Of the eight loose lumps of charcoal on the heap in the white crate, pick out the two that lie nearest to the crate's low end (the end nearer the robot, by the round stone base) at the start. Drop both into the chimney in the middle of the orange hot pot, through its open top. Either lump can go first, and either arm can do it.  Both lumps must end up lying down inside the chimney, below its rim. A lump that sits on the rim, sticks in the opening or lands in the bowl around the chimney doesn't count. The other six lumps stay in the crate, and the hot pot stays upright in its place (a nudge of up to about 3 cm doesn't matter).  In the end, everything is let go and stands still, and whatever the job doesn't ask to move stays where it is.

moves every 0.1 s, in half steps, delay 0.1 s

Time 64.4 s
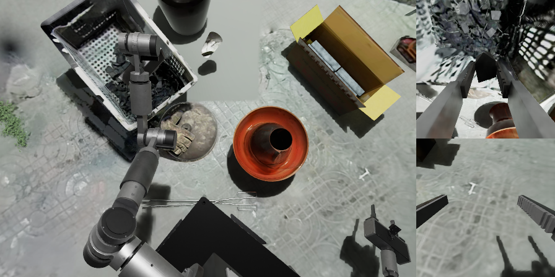C584 R685764201545569556577501437092e609718100 L450731333501600505566496575027e456691273 E500543

L570434466501514502490
L585446459501516502490
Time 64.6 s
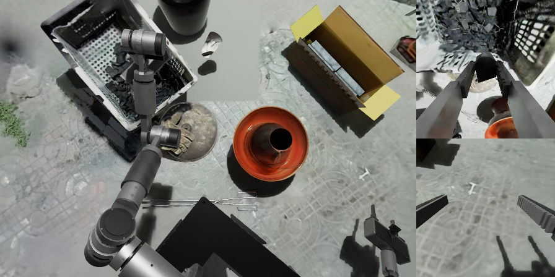C584 R685764201545569556577501437092e609718100 L456722330501600505570496572027e460689274 E500543

L600466449501516502490
L611480446501516502490
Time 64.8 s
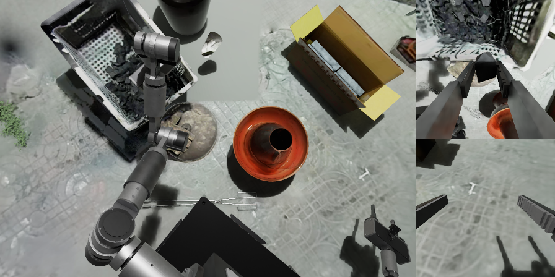C584 R685764201545569556577501437092e609718100 L466717325500600506574496567027e467688273 E500543

L616492443501518502490
L616498443501516502490
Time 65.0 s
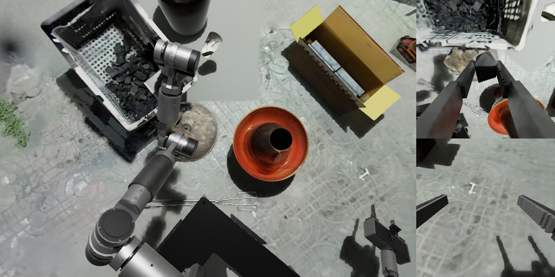C584 R685764201545569556577501437092e609718100 L478715319500600506578496562027e474689270 E500543

L616500443500516503490
L615498445500516503490
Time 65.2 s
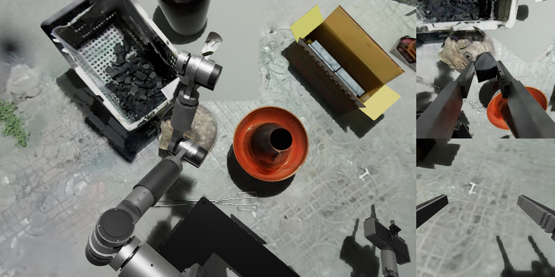C584 R685764201545569556577501437092e609718100 L491715313500600507582496558027e482689265 E500543

L615498445501514502490e578492444
L615498445501514502490e576488441
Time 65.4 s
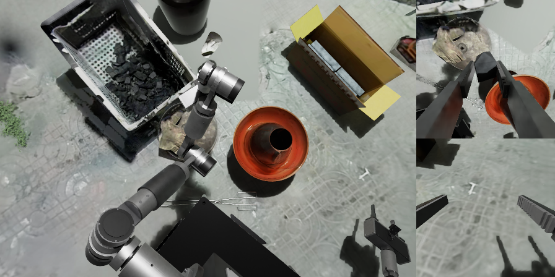C584 R685764201545569556577501437092e609718100 L503715307499600507585497553027e490689260 E500543

L616498443501516502490
L614498443501516502490
